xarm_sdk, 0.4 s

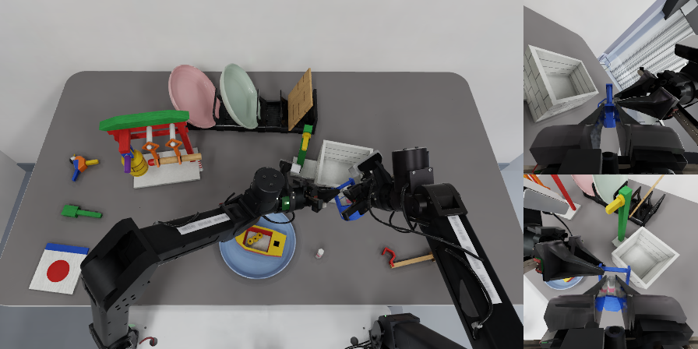R 303 -214 187, 42 41 -81, 59 -80 -10, 14. L 308 -178 176, 26 -94 -22, -56 -33 76, 14. Camera -3 -9 880, 45 -1 -89, 0 -100 1
right.set_servo_cartesian([302.5, -214.1, 187.4, -173.0, -35.1, 32.6])
right.set_gripper_position(134)
left.set_servo_cartesian([307.9, -178.1, 176.1, 106.1, -37.6, 5.2])
left.set_gripper_position(135)

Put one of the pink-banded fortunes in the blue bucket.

right.set_servo_cartesian([302.4, -214.4, 186.9, -172.8, -34.6, 32.4])
right.set_gripper_position(283)
left.set_servo_cartesian([307.8, -178.3, 176.1, 106.2, -37.6, 5.2])
left.set_gripper_position(0)
